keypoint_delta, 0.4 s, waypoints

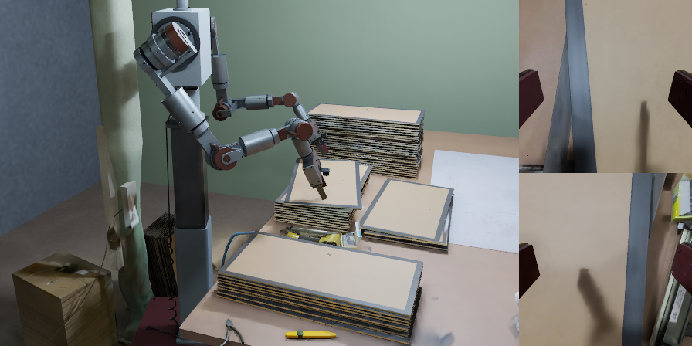R 250 767 1906, 43 90 12, -8 17 -98, 84. L 317 775 2428, 53 80 -28, -26 -16 -95, 84. Base. Camera 925, 0 34 94, 100 0 0

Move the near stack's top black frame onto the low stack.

R500535498 L506534500 B500500500
